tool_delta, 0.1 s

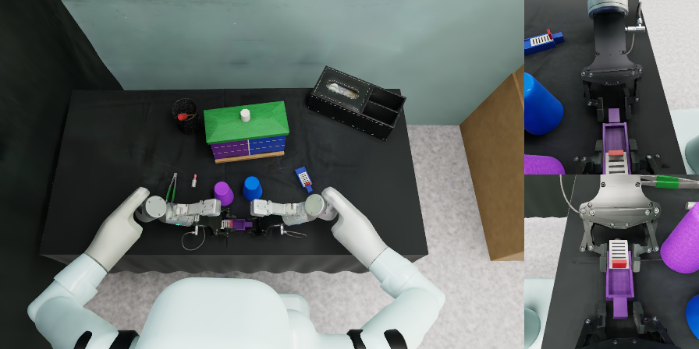R -39 1162 296, -76 65 -1, -2 0 100, 33. L -104 1145 296, 79 62 0, 0 0 -100, 31. Camera 1177, -1 93 37, 100 1 0

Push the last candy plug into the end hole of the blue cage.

R500500500500500500501 L502499499500500500501
